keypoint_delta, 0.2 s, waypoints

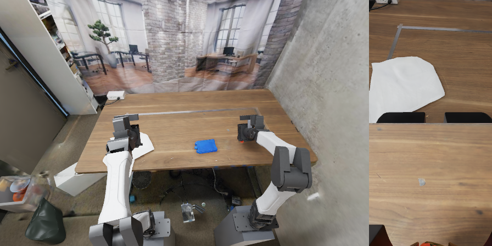R 342 779 559, -8 73 68, 99 2 10, 37. L -244 618 426, -11 66 75, 99 1 14, 0. Camera 861, -1 75 66, 100 2 0

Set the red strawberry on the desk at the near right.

R547501500549483524475481514 L500500500
